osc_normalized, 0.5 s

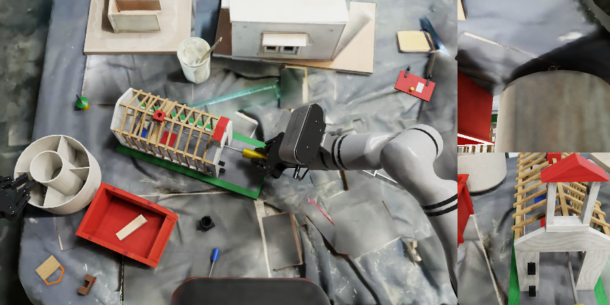R 372 -55 58, 22 61 -76, 94 -34 0, 18. L 303 384 107, 70 -55 -45, 61 79 0, 16. Camera 108 2 853, 32 1 -95, 0 -100 -1

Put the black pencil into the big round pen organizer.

[0.005, 0.019, -0.057, -0.002, 0.001, -0.025, 1.00, -0.140, 0.105, 0.142, 0.005, 0.012, 0.007, 0.49]
